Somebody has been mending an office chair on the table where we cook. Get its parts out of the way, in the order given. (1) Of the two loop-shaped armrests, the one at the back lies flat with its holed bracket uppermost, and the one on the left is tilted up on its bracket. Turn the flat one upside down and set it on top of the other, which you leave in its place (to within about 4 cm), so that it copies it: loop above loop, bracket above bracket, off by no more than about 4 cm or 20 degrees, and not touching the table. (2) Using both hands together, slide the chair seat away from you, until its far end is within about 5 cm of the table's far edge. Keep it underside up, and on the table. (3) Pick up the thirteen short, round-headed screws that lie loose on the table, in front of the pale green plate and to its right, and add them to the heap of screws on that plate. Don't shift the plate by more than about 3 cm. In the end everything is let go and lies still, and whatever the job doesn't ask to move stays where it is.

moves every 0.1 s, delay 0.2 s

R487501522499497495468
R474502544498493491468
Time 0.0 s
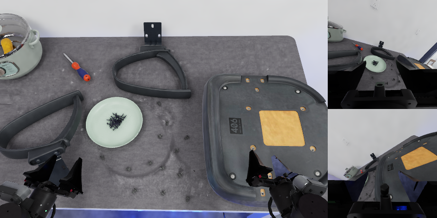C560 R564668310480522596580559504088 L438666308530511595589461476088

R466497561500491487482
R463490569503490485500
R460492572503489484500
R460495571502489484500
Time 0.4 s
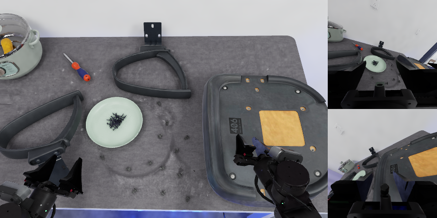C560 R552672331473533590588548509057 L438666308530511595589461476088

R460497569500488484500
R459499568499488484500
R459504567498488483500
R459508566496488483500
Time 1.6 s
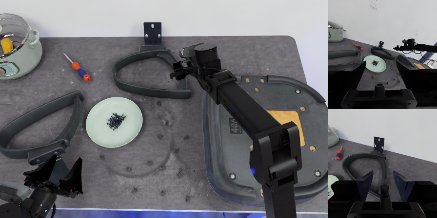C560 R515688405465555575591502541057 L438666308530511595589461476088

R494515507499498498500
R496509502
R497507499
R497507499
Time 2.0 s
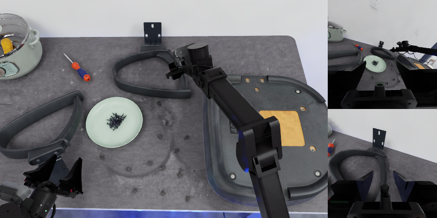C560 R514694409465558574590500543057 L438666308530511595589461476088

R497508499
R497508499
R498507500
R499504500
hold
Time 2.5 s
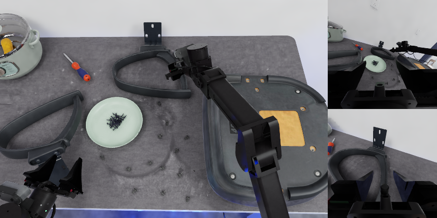C560 R513696409465558573590500543057 L438666308530511595589461476088

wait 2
R497509507501499500500
R495517514503497501500
R495524517503497501500
R496523518503497502500
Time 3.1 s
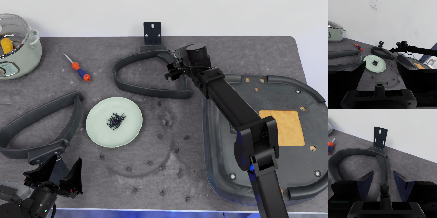C560 R511701412462557573589500546057 L438666308530511595589461476088

R496517516503498502500
R496515512
R496514509
R496515508
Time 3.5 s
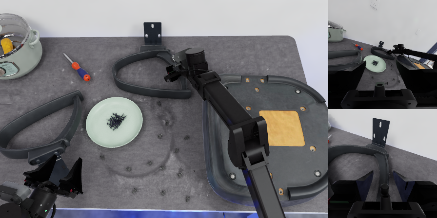C560 R510708417460554574588500548057 L438666308530511595589461476088

R498511504500500500460
R500507500499500500460
R500501499500500500460
R499500499500500500469
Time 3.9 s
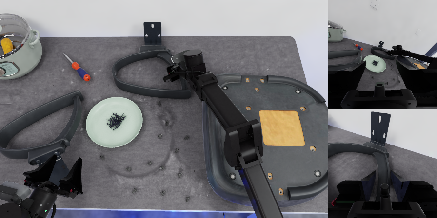C560 R509711419460554574588500548032 L438666308530511595589461476088

R499500500500500500469
R499500500500500500469
R499487497
R499474495502500500490
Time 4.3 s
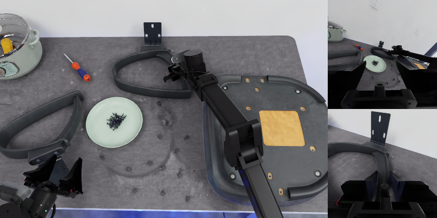C560 R509711419460554574588500548032 L438666308530511595589461476088

R499465492
R497455493504499501490
R496456497505499502490
R495458501507499504490
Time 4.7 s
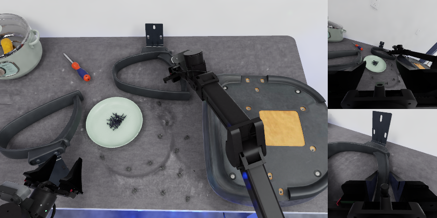C560 R510708414463559571588499547031 L438666308530511595589461476088

R494462505508499505490
R494464507508499506490
R494465507508499506490
R494465507508499506490
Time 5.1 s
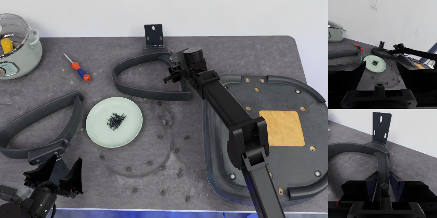C560 R510707413463561570588499548031 L438666308530511595589461476088

R494465508508499506490
R494465508508499506490
R494469507508499506490
R495476506506499505490
R497487504504500503490
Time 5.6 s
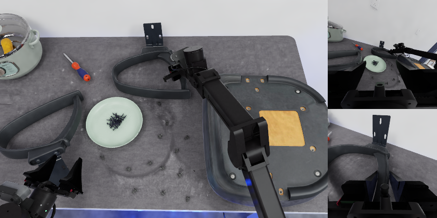C560 R509701415461556573588499548031 L438666308530511595589461476088

R499497501
hold
hold
hold
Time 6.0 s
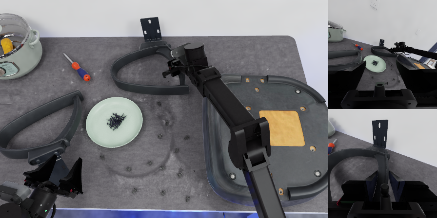C560 R509699415460554574588499548031 L438666308530511595589461476088

hold
hold
R499496498498499503490 L502499505504502506482
R497494495496498505490 L505498510508504512482
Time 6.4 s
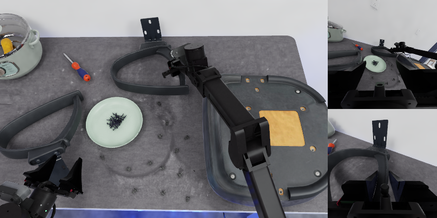C560 R509699415460553574588499548031 L438666308530511595589461476088

R495491490493497509490 L508495514512506517490
R494488487491497512490 L509492515515507519500
R492486484489496515490 L509491515517508521500
R492487482488495516490 L509490515517508521500
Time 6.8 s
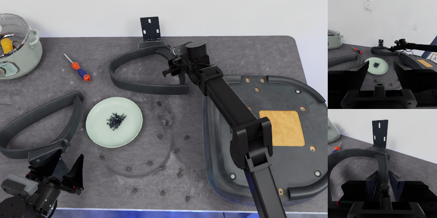C560 R508695413453553570586511549031 L441667313535507593592479467070

R491488479486494518490 L509490515517508521500
R490488477484494519490 L509490515517508521500
R489485475483494520490 L509491515517508521500
R488483473483494520490 L509491515517507521500
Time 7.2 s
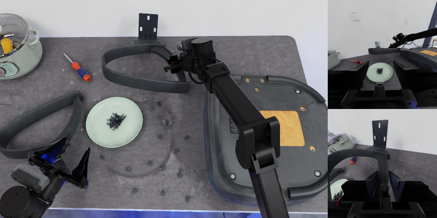C560 R504688406436550559577541549031 L445665320545500589589513456070

R486482471483494520490 L509491514517507521500
R485482469482494519490 L509490514517508521500
R484482467481494518490 L509491515517508520500
R483483465481495518490 L509492515517508520500
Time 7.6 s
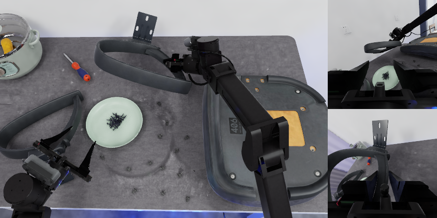C560 R501681398424543549564565541031 L448665325553497585579539452070

R481484462480496517490 L509493515516507521500
R480483460479496516490 L509493514516507521500
R480482457478496516490 L509495514515507520500
R480481455477496516490 L508497515515507520500
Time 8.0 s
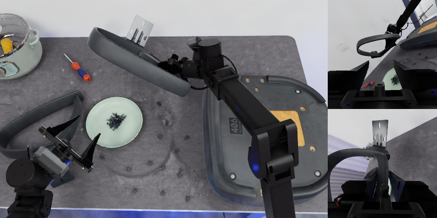C560 R495674385415536538546586523031 L451662331562495578561566456070

R480482456478496515490 L508497515515507520500
R481482458479497514490 L508498515514507521500
R481483459479497513490 L508499515514507521500
R482483461480498513490 L508501515513507520500
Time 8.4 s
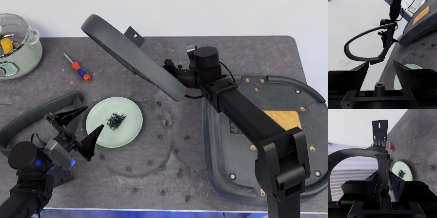C560 R488666369408526528526596496031 L455660337570497571538586467070

R484484466482498512490 L509502515512507520500
R486486471485499510490 L509502515512507520500
R492491482491500506490 L507503511509506515500
R495495490496501504490 L505504506505504511500
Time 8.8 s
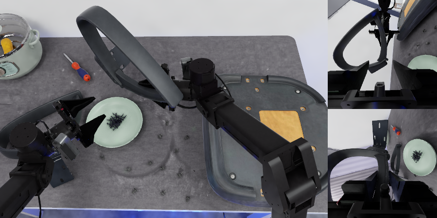C560 R481659354403516519509595469031 L458659343576503565510598483070

R498500499 L503504503502502505500
R499502503502502499490 L501504501
R500503504504502498490 L500503500
R500503504504502498490 L500503500
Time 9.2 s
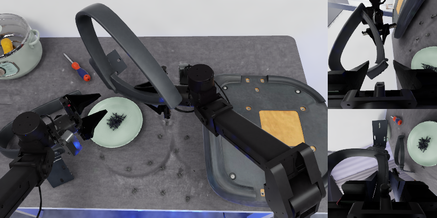C560 R480657352402513518506593464031 L459660344577506563503599488070

R500503504504502498490 L501503500
R500503504504502498490 L501503500
R499502503503502499490 L500502500
R499501502
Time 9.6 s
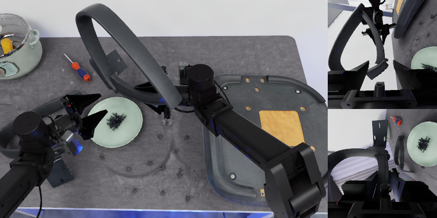C560 R480658352403514519507593465031 L459660345578506563503599487070

hold
hold
hold
hold
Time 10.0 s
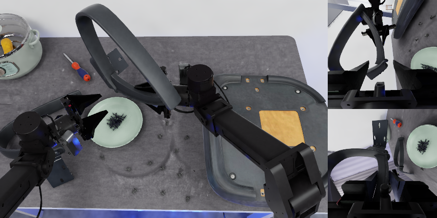C560 R480658353403514520507594466031 L459660344578506562503599487070

hold
hold
hold
hold
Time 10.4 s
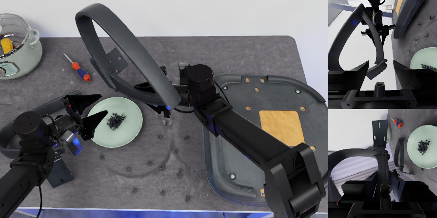C560 R480657353403514520506594467031 L459660344578506562503599487070

L514499512498500499500
L527499524497500499500
L531500528497499499500
L527501527
L526501525
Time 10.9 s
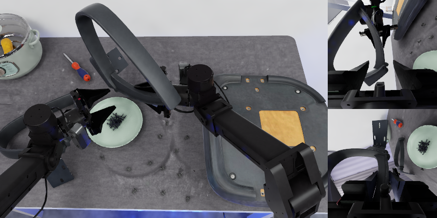C560 R480657353403514520506594467031 L469660352579507561503599484070

L525501524
L514500515501498499460
L504499506501498499460
L499497502501499499460
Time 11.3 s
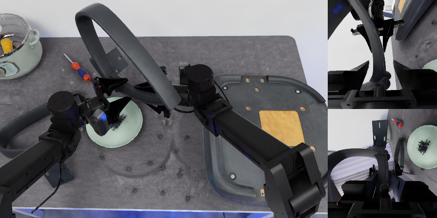C560 R480657353403514520506594467031 L477662359579508561503598483056

L500501501500499500463
L500502501499499500466
L499501501499499500466
L499501501499499500466
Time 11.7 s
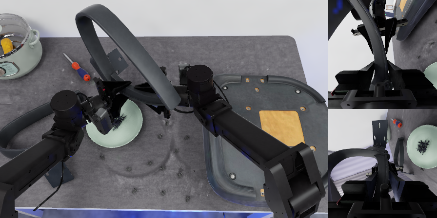C560 R480658353403514520507594466031 L477661359579507562504599484035

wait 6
R500499500501500500532
R500499500501500500532
R500500500500500500526
R500505499497499499506 L500494501505501501490
R500506498497500498500 L500491501506501501490
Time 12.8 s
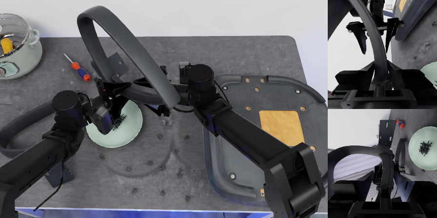C560 R480656353403512521505595470063 L477663359578510562505597478035

R500506498497500498500 L501492500506501500490
R500506499497500499500 L501493500504501500490
R524506495496500498500 L489490486501498499490
R549506490496500498500 L477488471498496498490
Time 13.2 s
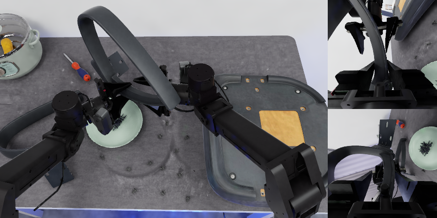C560 R480656353403512521505595470063 L477663359578509562504598481035

R563506487506499494500 L479486475491491496490
R563511485514499489500 L488484486486487494490
R552519475524496483500 L493486492482485493490
R545523471533494479500 L494487493480485492490
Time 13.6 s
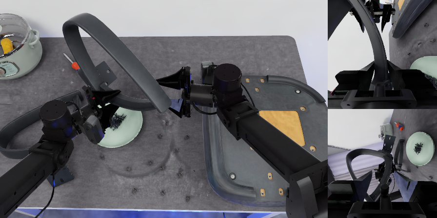C560 R503652346403515520512598485063 L468662351568519571509594466035

R542525470537494477500 L494484494481484492490
R543525469538493476500 L493480494483483492490
R544524470539494476500 L494479495483483491490
R544525470539494476500 L494479496483483491490
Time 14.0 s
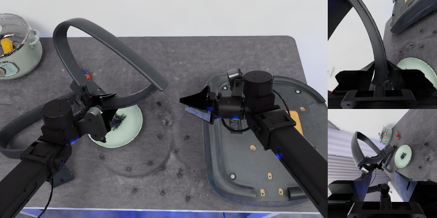C560 R519654334407529524536586536063 L465662349552539576523579444035

R544524470539494476500 L495480497483483491490
R544522470539493475500 L495480498483482492490
R544521469538493475500 L495481499483482492490
R543521468537493476500 L493483500482482492490
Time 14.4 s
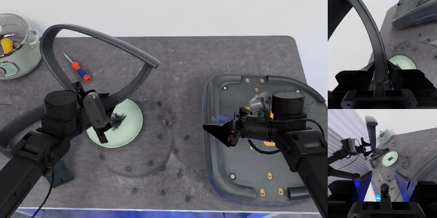C560 R535657323415538537551540576063 L463659347537557573541561432035

R532520475526495482500 L493484500482482492490
R520517482516496488500 L493485500482481493490
R509514489505497494500 L492486501482481494490
R503512493498499498500 L492487501482480494490
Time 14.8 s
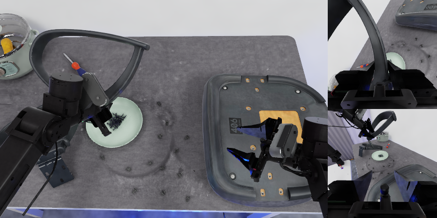C560 R545659315421540547550498587063 L461656347526574562560538429035

R501512495494500500500 L491488501481480494490
R501512495493500500500 L489489501480480495490
R501511495493501501500 L483495500480480496490
R501510495494501501500 L479502497479481496490
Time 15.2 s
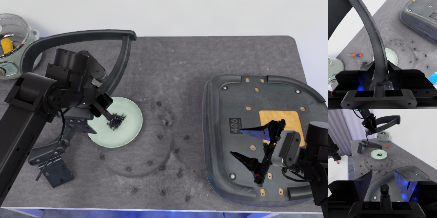C560 R546659315421540546549495587063 L459652348519586548575519436035

R501508497495501501500 L465517493478481496490
R501505498497500500500 L454528491479481496490
R500503499 L447537489482484497490
L446541490485487498490
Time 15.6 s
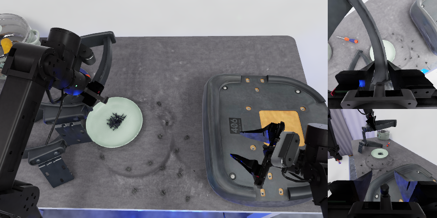C560 R546662314421542545549500587063 L444660348515596525589498455035

L449541490487490498490
L449538492490491498490
L462528493492493498490
L476519494494496499490
